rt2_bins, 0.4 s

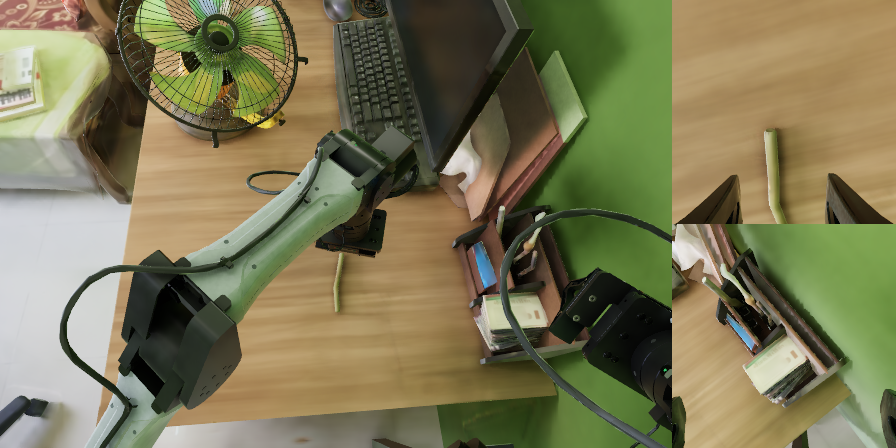R 159 -349 296, 56 -29 -78, -57 -82 -10, 98. L 346 -115 57, 2 -1 -100, -25 -97 0, 43. Camera 95 -61 675, 43 -6 -90, -7 -100 3

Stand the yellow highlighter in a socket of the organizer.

0 128 128 128 128 128 128 0 128 128 127 127 128 128 140
